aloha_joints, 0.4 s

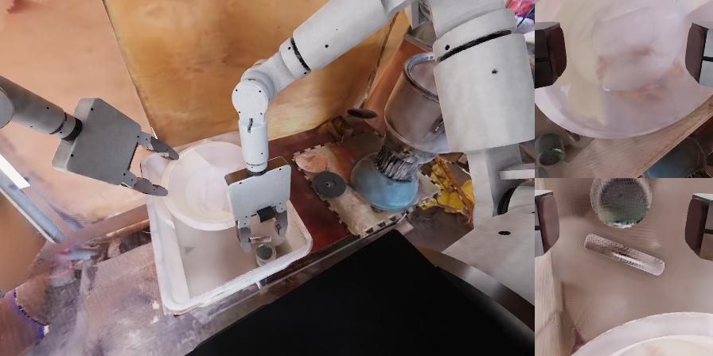R joints -137 -82 -53 100 -36 53 -128, 355 -181 241, -9 1 -100, 9 100 0, 101. L joints -150 -97 139 -89 -44 99 -115, 616 9 383, 25 -39 -88, 64 -61 46, 101. Torso joints 12. Base. Head -29 48. Camera 54 -29 896, 58 -32 -75, -48 -88 0
[-2.624, -1.686, 2.434, -1.554, -0.776, 1.733, -2.005, 0.99, -2.391, -1.433, -0.933, 1.746, -0.633, 0.930, -2.235, 1.00, 0.012, 0.000, 0.000, 0.000, -0.505, 0.838]

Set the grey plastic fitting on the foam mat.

[-2.624, -1.686, 2.434, -1.554, -0.776, 1.733, -2.005, 0.99, -2.421, -1.439, -0.943, 1.757, -0.655, 0.886, -2.222, 1.00, 0.012, 0.000, 0.000, 0.000, -0.503, 0.840]
